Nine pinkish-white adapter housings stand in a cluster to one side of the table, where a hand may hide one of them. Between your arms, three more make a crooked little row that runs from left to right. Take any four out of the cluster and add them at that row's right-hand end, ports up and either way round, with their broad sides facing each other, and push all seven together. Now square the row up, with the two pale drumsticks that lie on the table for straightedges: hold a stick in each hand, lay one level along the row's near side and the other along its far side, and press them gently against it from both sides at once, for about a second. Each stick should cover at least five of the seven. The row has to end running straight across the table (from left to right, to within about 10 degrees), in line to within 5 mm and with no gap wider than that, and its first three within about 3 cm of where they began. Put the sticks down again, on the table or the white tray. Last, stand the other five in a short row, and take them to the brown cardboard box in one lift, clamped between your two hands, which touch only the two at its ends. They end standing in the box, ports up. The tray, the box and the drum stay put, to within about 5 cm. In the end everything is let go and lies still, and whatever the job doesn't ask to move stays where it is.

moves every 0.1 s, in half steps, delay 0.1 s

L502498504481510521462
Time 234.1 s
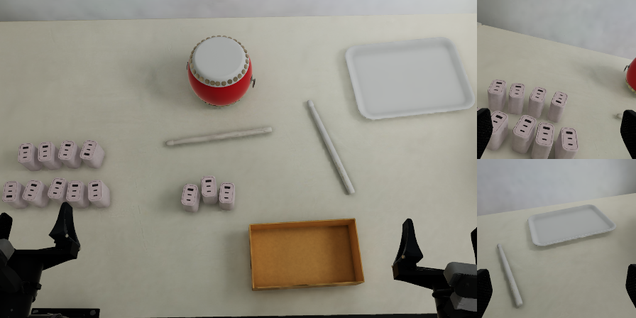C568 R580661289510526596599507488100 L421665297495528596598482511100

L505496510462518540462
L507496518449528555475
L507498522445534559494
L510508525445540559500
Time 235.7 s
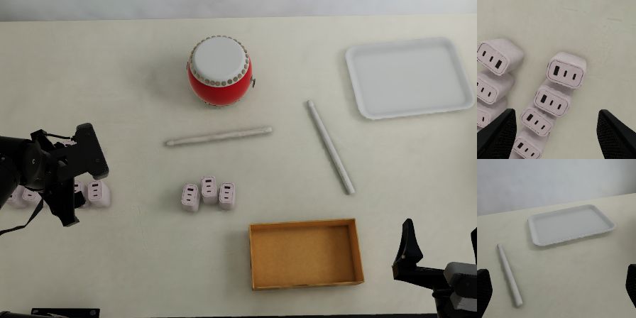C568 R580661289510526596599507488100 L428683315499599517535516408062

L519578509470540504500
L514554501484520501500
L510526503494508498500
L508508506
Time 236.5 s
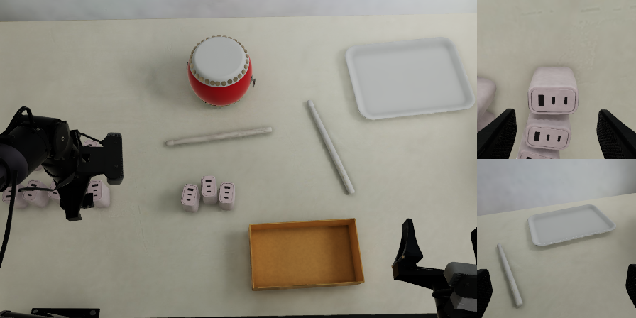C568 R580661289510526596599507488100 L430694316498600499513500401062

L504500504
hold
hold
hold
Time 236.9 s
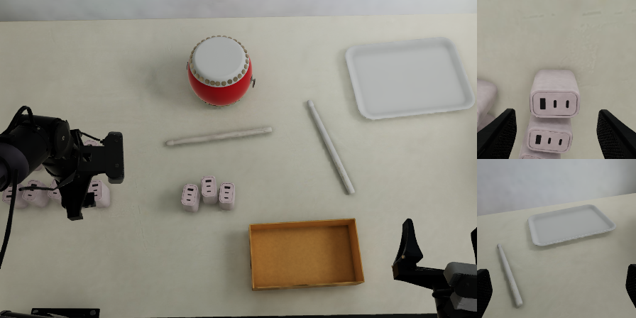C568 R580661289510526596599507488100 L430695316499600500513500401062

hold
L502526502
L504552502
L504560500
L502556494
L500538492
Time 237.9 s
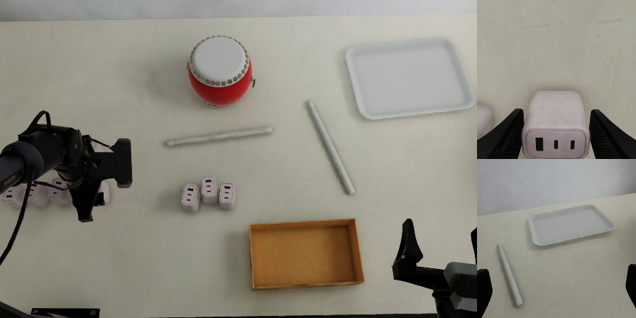C568 R580661289510526596599507488100 L431704318499600501512501401047

L497504486496498502490
L497464486496498502490
L495422486496498500490
L499392488
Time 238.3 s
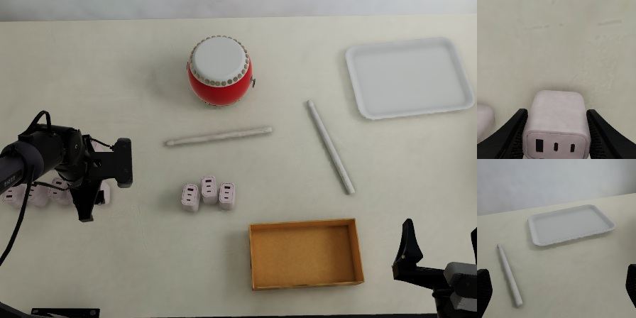C568 R580661289510526596599507488100 L432702318499600501512502401043

L505382490498500502490
L547412487498504500490
L585442485496506500490
L621472485496508500490
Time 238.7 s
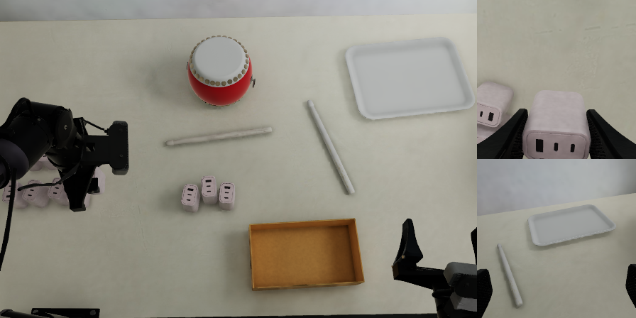C568 R580661289510526596599507488100 L436687318500600502510502401043

L638488488496508500490
L646500487496508502490
L646502489496508502490
L638504490498506502490
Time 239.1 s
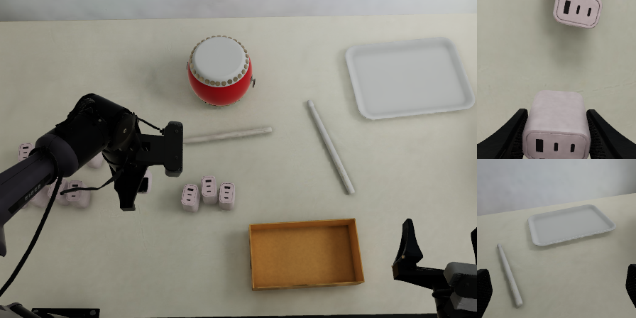C568 R580661289510526596599507488100 L461684318501600502502502400043

L628508493498506504490
L616514493
L604518496
L560514496
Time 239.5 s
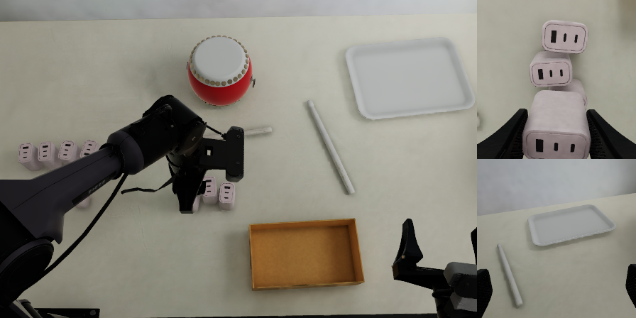C568 R580661289510526596599507488100 L484687317502600501498501400043

L522506497
L496500498
L490498501
L490496501
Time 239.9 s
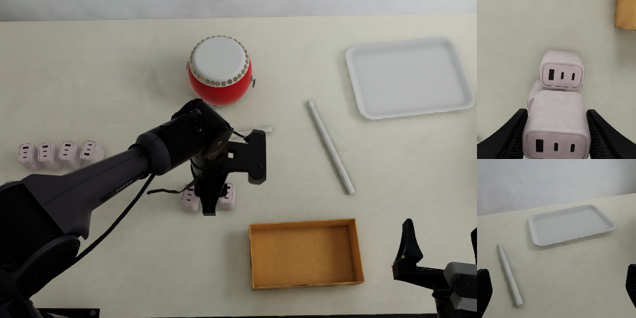C568 R580661289510526596599507488100 L491688316501600501498501400043

L490496501
L492498500
L494498500
hold
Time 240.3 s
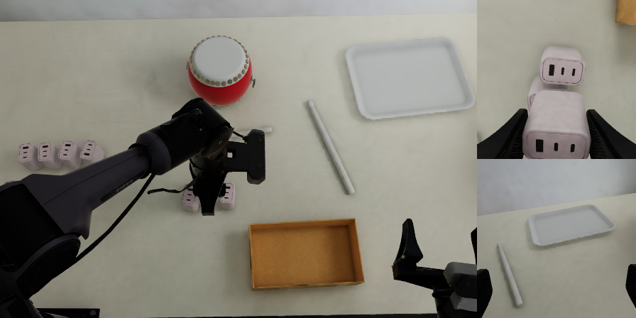C568 R580661289510526596599507488100 L490688316499600501499501400043

hold
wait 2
L536498500
L574498500500502498490
L602500496502502494490
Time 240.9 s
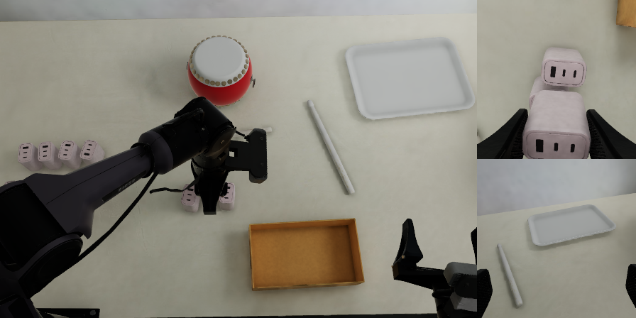C568 R580661289510526596599507488100 L492688317499600501499501400043

L610502494506502492490
L572530494500500498490
L532558494494498504490
L500576498494498506490
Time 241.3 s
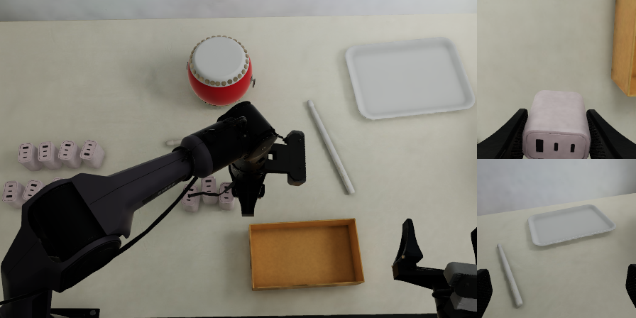C568 R580661289510526596599507488100 L507690316502600503498503400043

L490580501
L492568502
L496558504
L498540506
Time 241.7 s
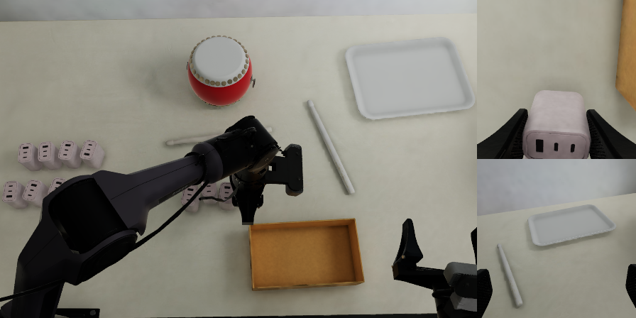C568 R580661289510526596599507488100 L506700315498600500498500400043

L500528504
L498518504500500498519
L498512502500500498519
L498470502500500500513
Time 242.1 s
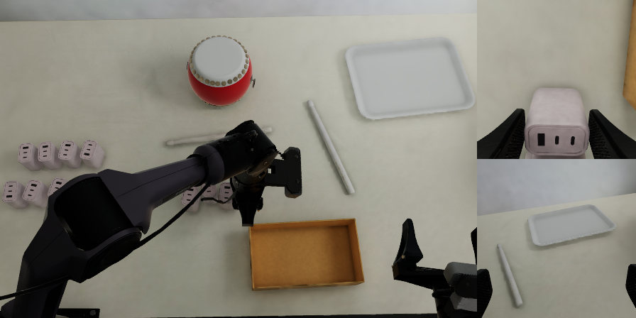C568 R579661289510526596599507488100 L506704316499600500498500400054

L496430500
L469414510500502498500
L439414518502504498500
L394446530502508498500
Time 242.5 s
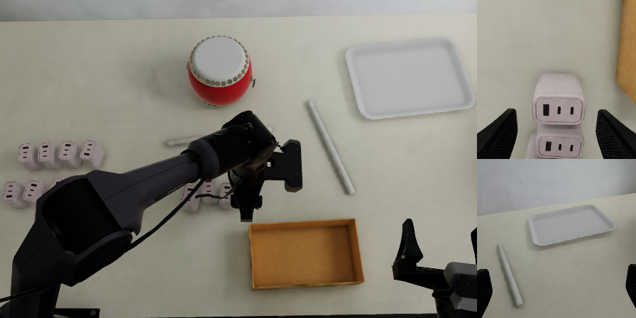C568 R579661289510526596599507488100 L504695317499600501498501400060

L358476536498512502500
L338494542498514502500
L336498544500516500500
L342496545502516498500
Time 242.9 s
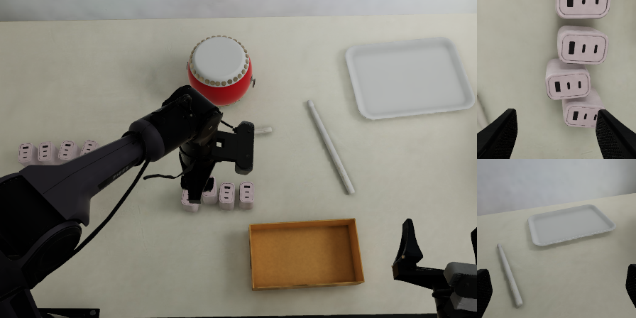C568 R579661289510526596599507488100 L481689322497600499494499400060

L344496545504516498500
L344496545504516498500
L342496545504516498500
L350504541502514498500
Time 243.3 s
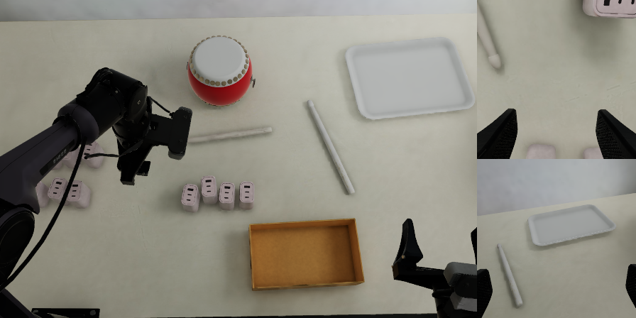C568 R579661289510526596599507488100 L454688330497600500487499401060

L360514538502514498500
L380534533502512498500
L394552530502510498500
L435546518500506498500
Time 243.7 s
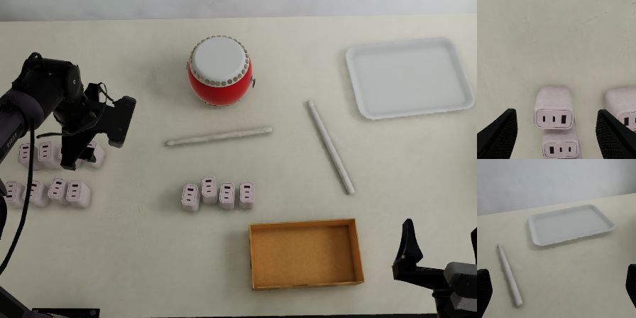C568 R579661289510526596599507488100 L430690337497600501481500402060

L472530506
L498516500
L504512498
L504510496
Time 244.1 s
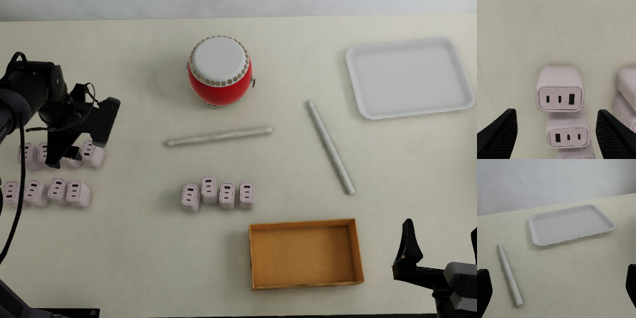C568 R579661289510526596599507488100 L424693339497600501479501402060

L504510496
L504510496
L502506498
hold
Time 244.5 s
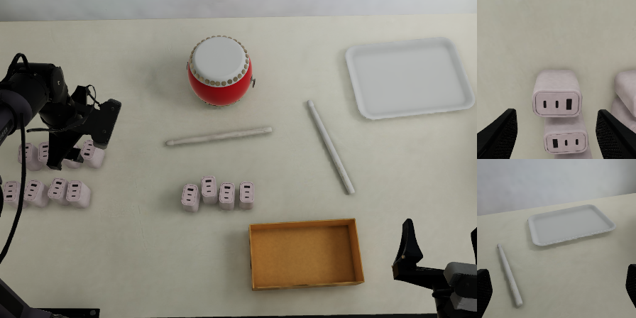C568 R579661289510526596599507488100 L425694338498600500479500402060

hold
hold
L500526500
L500552500500498500500
L500560502
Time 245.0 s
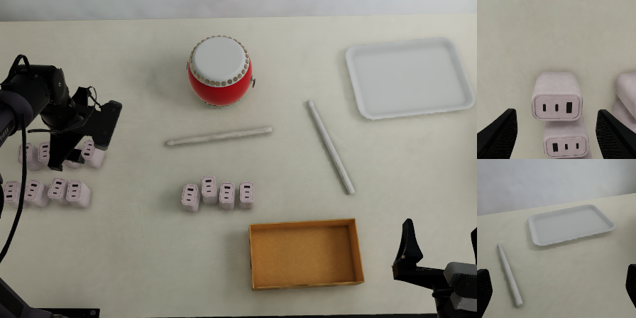C568 R579661289510526596599507488100 L425696338498600500479500402060

L500554502
L500534504
L498520502
L498508502502498500471
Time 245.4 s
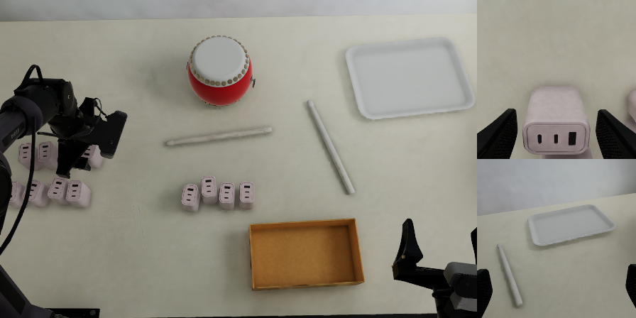C568 R579661289510526596599507488100 L425705338498600500479500402060

L500502502500498500471
L500500500500498500483
L500498500500498500490
L500454500500498500490
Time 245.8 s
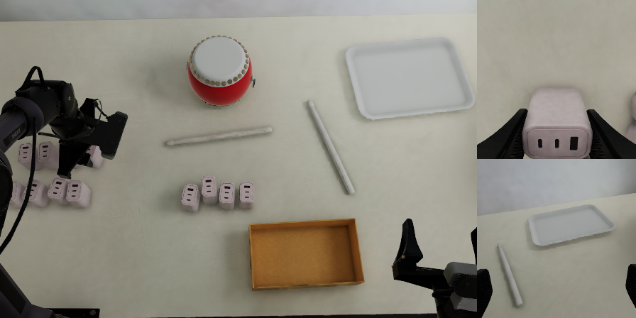C568 R579661289510526596599507488100 L425705338498600501479500402043

L500410498500498500490
L508380498
L518368495
L563406482500494498490
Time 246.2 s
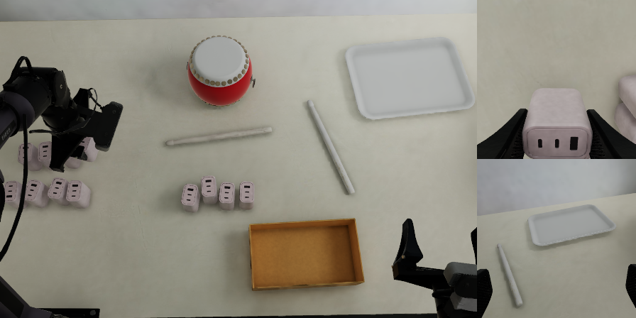C568 R579661289510526596599507488100 L425694339498600501480501402043

L608440470500492498490
L646470461500490498490
L660482459500488498490
L662488454498488498490
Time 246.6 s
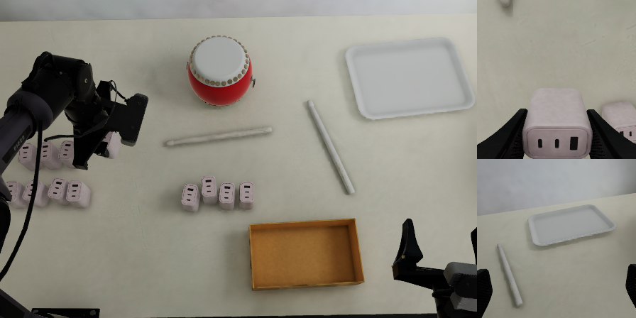C568 R579661289510526596599507488100 L442686335499600501483501402043

L660490455498486500490
L660490459500486500490
L660492459500486500490
L660494459502488498490
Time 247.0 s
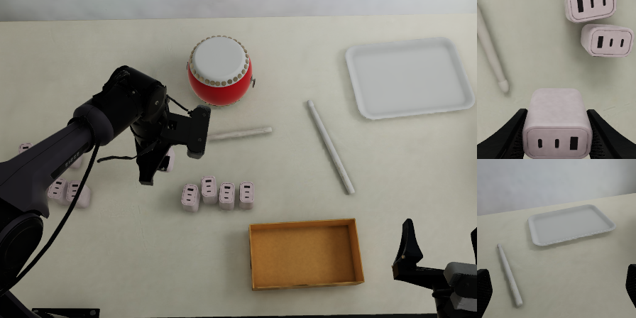C568 R579661289510526596599507488100 L470685328500600501489501401043

L660492459504488496490
L652496461506488494490
L646496463508488492490
L632504468506490492490
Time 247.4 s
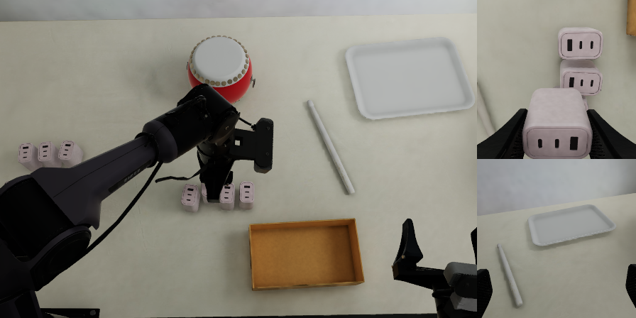C568 R579661289510526596599507488100 L497686321503600503494503400043

L623510471506492494490
L577506483504496496490
L536498494
L508492502
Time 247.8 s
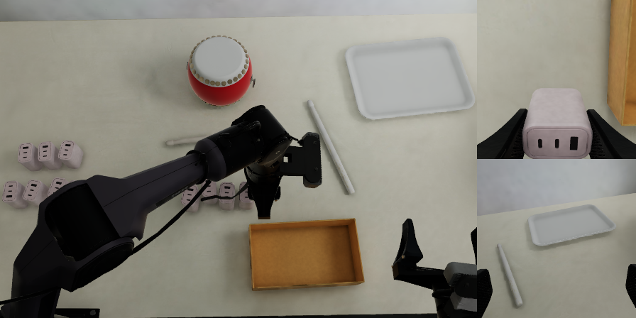C568 R579661289510526596599507488100 L515689315507600504497504400043

L500488506
L498488508
L498488508
L498490506
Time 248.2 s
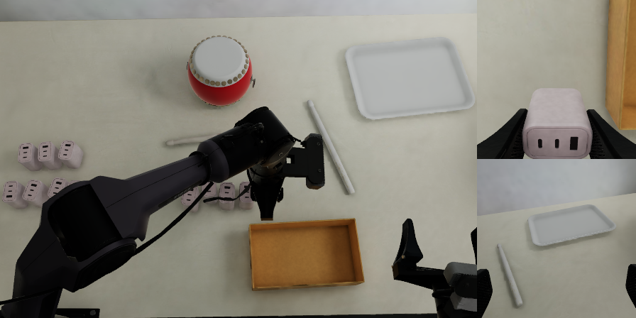C568 R579661289510526596599507488100 L515689315507600504498505400043

L498494504
hold
hold
hold
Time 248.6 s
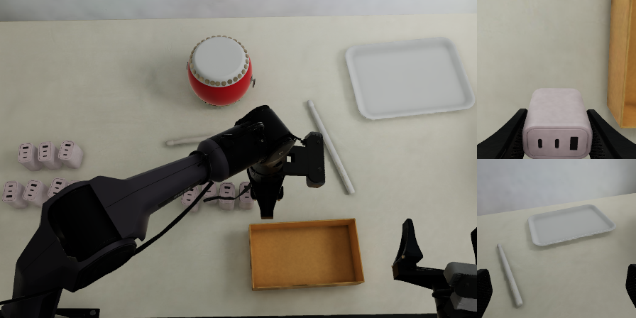C568 R579661289510526596599507488100 L515688316507600505498505400043

L500526500498500504490
L502554500496500506490
L500576500493500510490
L496586500491500513490
L500572502494500508490
L504554504
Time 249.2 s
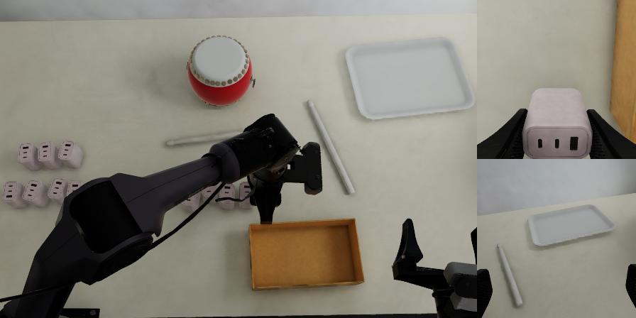C568 R579661289510526596599507488100 L514699315499600500498500400043

L506534506
L506524506
L504518502502500498519
L500514500500500500519
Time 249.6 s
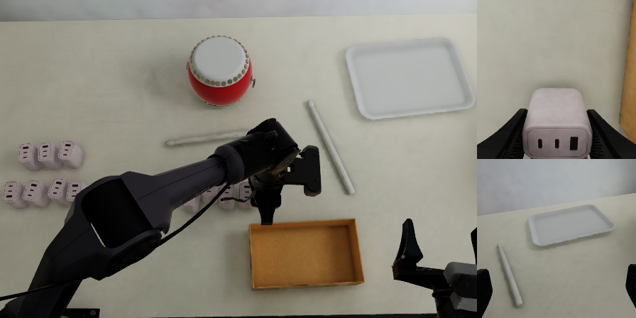C568 R579661289510526596599507488100 L514703316499600500498500400045

L498472498502500498514
L498434498504500496500
L472418498
L446418497502500496500
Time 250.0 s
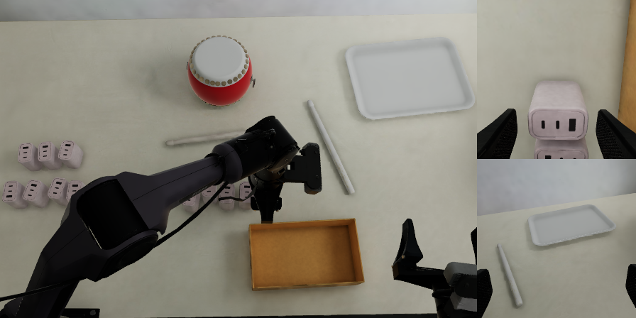C568 R579661289510526596599507488100 L514699316501600502498502400061

L396450496498500498500
L356482496
L338498497496502498500
L344502499498502492500
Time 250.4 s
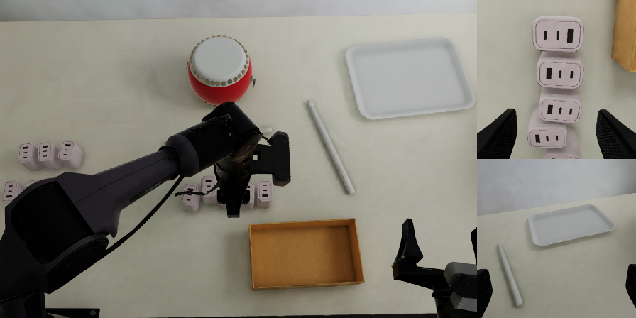C568 R579661289510526596599507488100 L496690316500600501500501400061

L348500499499504488500
L348500499501504488500
L346498497501504488500
L346498497503502490500
